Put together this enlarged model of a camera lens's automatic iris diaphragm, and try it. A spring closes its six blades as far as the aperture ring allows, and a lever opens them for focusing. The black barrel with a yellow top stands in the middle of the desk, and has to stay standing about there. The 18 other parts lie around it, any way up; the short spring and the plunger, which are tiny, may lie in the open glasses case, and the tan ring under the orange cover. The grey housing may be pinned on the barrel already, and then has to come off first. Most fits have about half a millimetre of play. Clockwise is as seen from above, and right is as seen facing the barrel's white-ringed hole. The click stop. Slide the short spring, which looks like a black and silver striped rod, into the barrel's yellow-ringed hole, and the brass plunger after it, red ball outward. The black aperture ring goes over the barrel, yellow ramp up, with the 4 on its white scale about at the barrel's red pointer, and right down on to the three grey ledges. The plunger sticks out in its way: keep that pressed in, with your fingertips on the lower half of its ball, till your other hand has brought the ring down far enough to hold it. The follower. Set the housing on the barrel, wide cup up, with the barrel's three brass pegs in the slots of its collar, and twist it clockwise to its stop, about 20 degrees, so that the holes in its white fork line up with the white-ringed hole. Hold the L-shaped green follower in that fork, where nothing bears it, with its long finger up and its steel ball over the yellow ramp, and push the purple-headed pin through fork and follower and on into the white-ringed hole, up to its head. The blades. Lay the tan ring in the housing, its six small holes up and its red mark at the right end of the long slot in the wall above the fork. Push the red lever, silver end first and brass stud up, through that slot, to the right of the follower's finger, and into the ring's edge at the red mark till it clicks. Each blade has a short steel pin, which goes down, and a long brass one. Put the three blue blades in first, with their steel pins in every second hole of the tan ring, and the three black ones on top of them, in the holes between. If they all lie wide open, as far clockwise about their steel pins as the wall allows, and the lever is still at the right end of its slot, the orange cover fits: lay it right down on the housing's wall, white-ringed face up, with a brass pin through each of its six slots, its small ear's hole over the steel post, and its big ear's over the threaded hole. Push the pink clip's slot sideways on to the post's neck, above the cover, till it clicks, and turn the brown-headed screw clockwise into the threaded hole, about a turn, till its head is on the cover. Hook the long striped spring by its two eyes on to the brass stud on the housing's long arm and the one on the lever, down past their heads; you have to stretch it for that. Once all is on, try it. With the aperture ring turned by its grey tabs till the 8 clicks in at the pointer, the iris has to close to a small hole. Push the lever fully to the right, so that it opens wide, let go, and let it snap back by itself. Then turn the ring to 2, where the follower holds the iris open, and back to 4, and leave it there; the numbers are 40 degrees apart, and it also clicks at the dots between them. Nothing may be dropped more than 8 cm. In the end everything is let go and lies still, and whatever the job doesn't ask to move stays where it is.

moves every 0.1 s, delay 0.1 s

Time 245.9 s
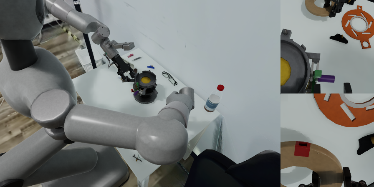C551 R534706372482596521403479510031e510602300 L486669411558568455451485414030e380597472

R474484503504507514490 L487500499487495493500
R470482502504508516490 L482504500485494493500
R472483502504508516490 L483504500485493493500
R472483504504508516490 L482504499485493493500
R472484504504509516490 L482503500485494493500e471521496
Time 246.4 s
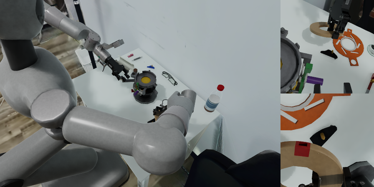C551 R520699373461587530414454521031e509602295 L480668410571547447456471415030e367605473

R472484504504508516490 L482504500485494493500
R473485504504508516490e497498492 L485501500485493492500
R474485506504508516490e498498493 L484501499486494492500
R476484505504508515490 L483504499486494493500
R477483506504508516490 L483505500485494493500
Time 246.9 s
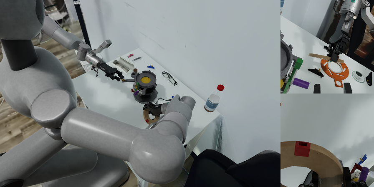C551 R505691376443570543435429528031e508603290 L473667410582520447459456420030e356614471

R477485506504508516490 L483505500485494493500
R477485508504508516490 L483505500485494494500
R478485508503508516490e499501496 L483505499485494494500
R480485509503508516490e499500498 L484505499486494493500
R481485510504508516490 L484505498486494493500
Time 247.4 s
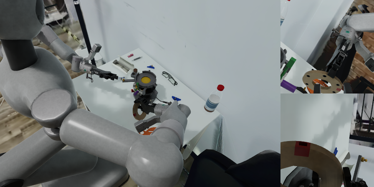C551 R493683380432547556464412531031e507605287 L465666410589493455459441430030e354622469

R481484511504508516490 L484505498485494493500
R481486509503508516490 L484504498485494493500
R483486511503508516490 L491503498492497496500
R483487511503508516490 L497503498e494508495
R484487512504508516490 Le493504497
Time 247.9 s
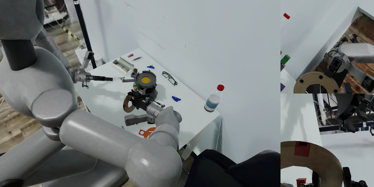C551 R484674387431522569497404527031e506607286 L459668409590475465458432440030e355631467

R484486513504508517490 L500500503
R485486514503508517490 L501500502
R484486514503507517490 L501500502
R486486515504507517490
R486486516504507516490
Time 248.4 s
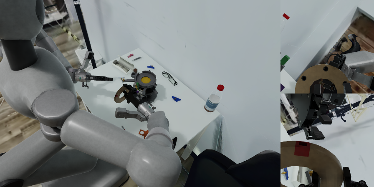C551 R477667394440497580530406519031e506611287 L459668409590475465458432440030e354632466

R488487516503507515490
R490487514503506513490
R493489512503504511490
R495491510502503508490 Le495503497
R497493509501503506490e499508501 Le494503497
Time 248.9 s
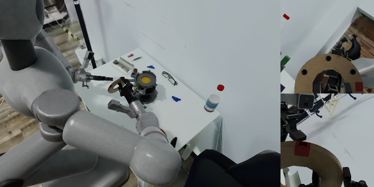C551 R473661401452480585553416510031e507616291 L459667409590475465458432440030e353632466

R498493507502503505490e499507501
R499495506502502505490
R498495506501502504490
R499496506501502504490
R499495505501502504490
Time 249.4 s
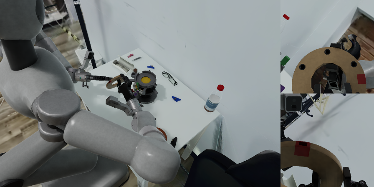C551 R472659405458475587560420506031e507618292 L459667409590475466458432440030e352632465

R499495505501501503490
R499496502
R500497501
R501498501
R501498501
R501498501
R502498501
R502498501
hold
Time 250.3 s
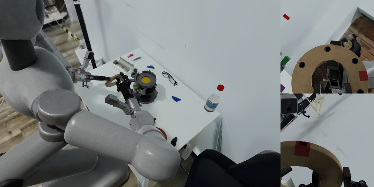C551 R471658406460473587563422505031e507619293 L459667410590475466458432440030e352632465

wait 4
L506498499
L511497498
L512494496499500500500
L510495497
L507496497
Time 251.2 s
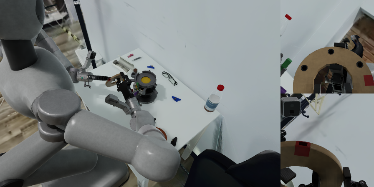C551 R472658406460472587563422504031e507619293 L462667409591476466459431440030e354633466

L506496497
L506497497
L506496497
L506496497
L505497497
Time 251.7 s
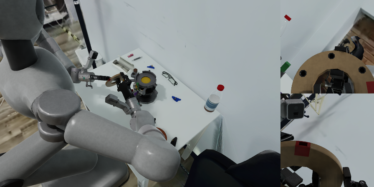C551 R472658406460472587563422504031e507619293 L465666408591476466459431440030e356634466

L504497497
L502498498
L501498499
L501498499
L501498499
L501498499
L501498499
L501498499e497503498
Le497503498
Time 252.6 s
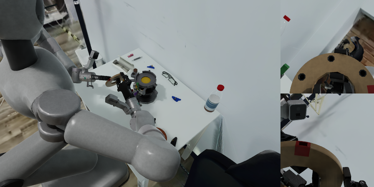C551 R472658406460472587563422504031e507619293 L467665408591475466459431440030e357634466

hold
hold
hold
L500500499
L500498499499499500500
L500498499499499499540
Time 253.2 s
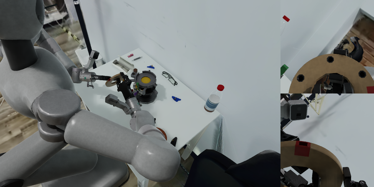C551 R472658406460472587563422504031e507619293 L467665408591475466459431440030e356635465

L500499499499500499540
L500500499500501500532
L500499499500501500532
L500499499500500500532
L500499499500500500532
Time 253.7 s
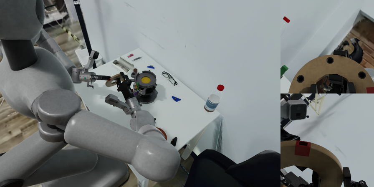C551 R472658406460472587563422504031e507619293 L467665408591475467459431440039e356635465

L500499499500500500532
L500500499500501500532
L500500499500501499532
L499499498500500499532
L499499499500500500532
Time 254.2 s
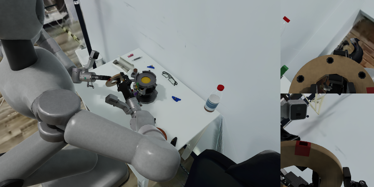C551 R472658406460472587563422504030e507619293 L467665408591475467459431441039e356635465

L500499499500500500532
L500499499500501500532
L500500499500501500532
L500500498500500500532
L499500498500500500532
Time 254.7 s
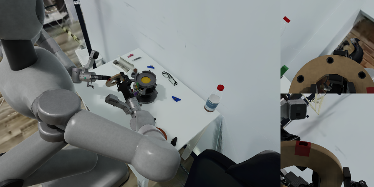C551 R472657406460472587563422504030e507619293 L467665408591475467459431440039e356635465

L499500499500500500532
L500500499500501499532
L500500498500501499532
L500499498500500500532
L500499499500500500532
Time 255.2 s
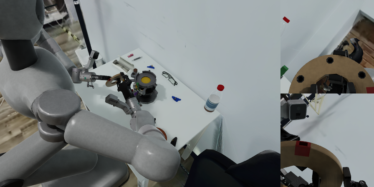C551 R472658406460472587563422504030e507619293 L467665408591475467459431440039e356635465

L499500499500500500532
L499500499500500500532
L499499498499501500532
R499500500500500500514 L499499499499501500532
R499500500500500500505 L500500499500500500532
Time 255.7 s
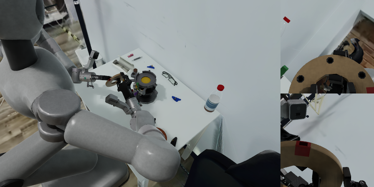C551 R472657406460472587563422504031e507619293 L467665408591475467459431441039e356635465

L500500499500500500532
L500499498500500499532
L499499498500501499532
L499500498500501500532
L500500500500500500532
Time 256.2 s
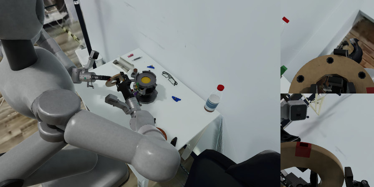C551 R471657406460472587563422504035e507619293 L467665407591474467459431441039e356635465

L500500500500500500532
L500500500500500500532
L500500500500500500532
L500499499500500500532
R503502494 L500499499500500500532
R505503489 L499499499500500500532
R506503492 L499500500500500500532
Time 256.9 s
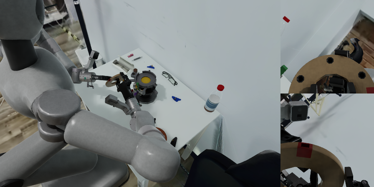C551 R471658405459472587563422505035e507619293 L467665407591475467459431441039e356635465

R506503493 L500500500500500499532
R505502492 L500500500500500499532
R505503492 L500500499500501500532
R505502493 L499500499500501500532
R505502493 L500499500500500500532
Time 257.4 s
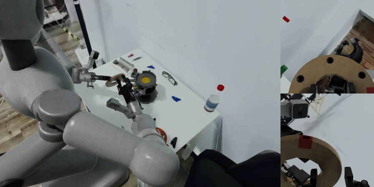C551 R473659402459472587563422504035e506619290 L467665407591475467459431441039e356635465

R504502493 L500499500500500500532
R504502493 L500499500500500500532
R504502495 L499500500500500500532
R503501497 L499500500500500499532
R501501498 L500500499500500500532
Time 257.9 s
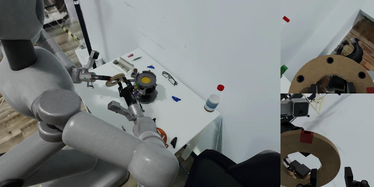C551 R475660399460472587563422504035e506619289 L467665407591475467459431441039e356635465

L500500499500500500532
L500499499500500500532
L499499499500501500532
L499499499500501499532
L500499499500500499532
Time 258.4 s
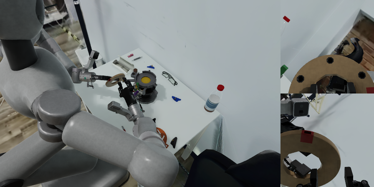C551 R475660399460472587563422504035e506619289 L467665407591475467459431441039e356635465

L500500500500500500532
L500500499500500500532
L500500499500500500532
L499500499500500500532
L499499499500500500532
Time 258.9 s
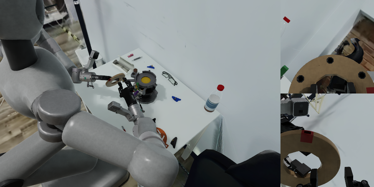C551 R475660399460472587563422504035e506619288 L467665408591475467459431440039e356635465

L499500499500500500532
L499500499500500500532
L500500499500500500532
R511491503498504498515 L500500499499501500532
R522482506496508497515 L499500499499501500532
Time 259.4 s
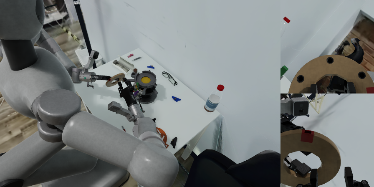C551 R476660399461473588563422504038e506618288 L467665407591475467459431440039e356635465

R530483511495510496510 L499500499500500500532
R532491515494510497500 L500500499500500499532
R525495514494508498500 L500500499500500499532
R526499511493508499500 L506489502505501503532
R531502509492509500500 L512477505509501505532
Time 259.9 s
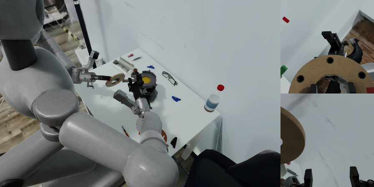C551 R490656405476485596561421503049e504611283 L467664407591476466460431440039e356634465

R527501506493508500500 L511474506509501503532
R527502503492507501500 L513483505510502505532
R532504501490508503500 L518489507513502507532
R527502501493507502500 L515489507510501504532
R525502497493506503500 L516491507511502504532
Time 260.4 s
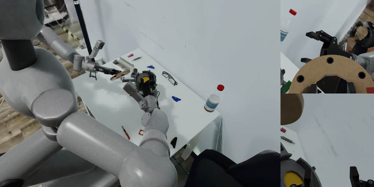C551 R506659406491501600564424506049e503608279 L475657410592493461465439429039e354624469

R529507493490507506500e493497487 L519496508514502507532
R524503494493505504500e494499489 L515493507510501503532
R524502492493505506500 L516495506511502504532
R528507487489506509500 L521501508515502508532
R520500491494504504500 L516495507510501503532
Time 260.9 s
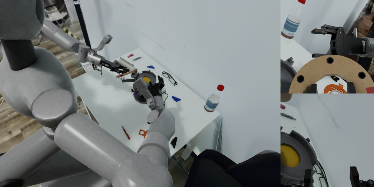C551 R519664402500517599574434511049e500606275 L483658414590514459470451418039e357619471

R517498489495503506500 L515497505509502504532
R519502483491503512500 L520504508514502508532
R522498478491504513500 L526501510517502507532e523495504
R518495478492503513500 L525503509516503508532e526495503
R511490477494500514500 L525506509516503508532
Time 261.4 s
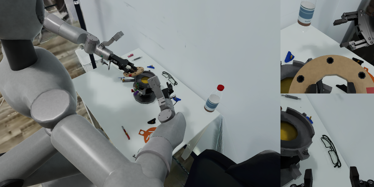C551 R527666394501532595586452516049e496604269 L492660418585535462472469409039e366615472

R507486477495499515500 L526507510517503508532
R502482477496498515500 L525511509516503508532
R497479478498497515500 L525514510516502508532
R495479483500496513500 L520522507513502507532
R495482488501496509500 L513524504509502505532
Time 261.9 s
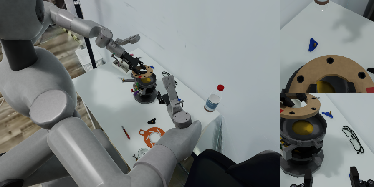C551 R527659382486538591595481523049e491604263 L505667423577558472471492405039e382611472

R495486491501497506500 L507524503506501504532
R496488493501498505500 L506519503505500503532
R497490495500498504500 L504516502504500503532
R496493495501498504500 L501509500502501502532
R494495495502497504500 L499505500500501501532
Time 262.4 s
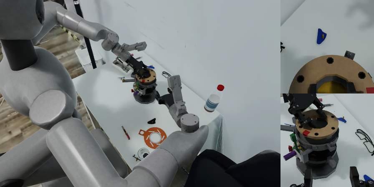C551 R524654377477536591596492527049e489604261 L509675425573564477470500404039e390611471

R494498495501497504500 L499503500500500501532
R495499495500498504500 L499503500500500501532
R495499496500498504500 L499503499500500500532
R495499496501497503500 L499502499500500500532
R495499496501497503500 L499503499500500501532
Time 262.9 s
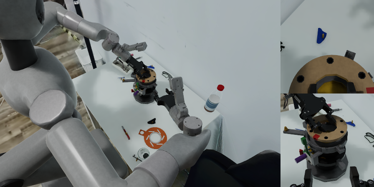C551 R522653375471532590595498531049e489604261 L509675425573564477470500404039e391611471

R496500498500498503500 L499503500500500501532
R497500499 L499502500500500500532
R498500500 L499502500500500500532
L499502500500501501532
L499503500500501501532
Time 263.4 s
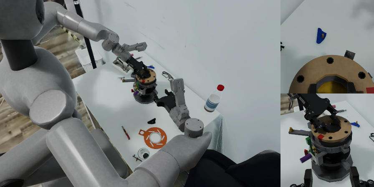C551 R521653374469531590594500533049e489604261 L509675424573564477470499405039e391611471

L499502501501500500532
L499502500500500500532
L499502499500500501532
L499503500500500501532
L499502500500500500532
